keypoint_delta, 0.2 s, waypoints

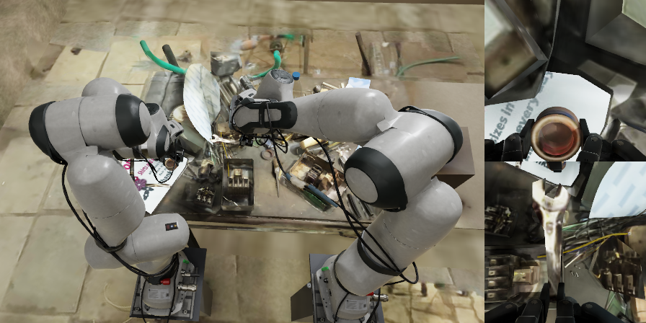R -8 930 630, -33 94 1, 5 1 100, 13. L -310 1092 632, 0 100 0, 100 0 -5, 52. Camera 1115, -1 86 51, 100 1 0

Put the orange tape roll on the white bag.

R500501499501501514500501490 L500500500515500499485500501
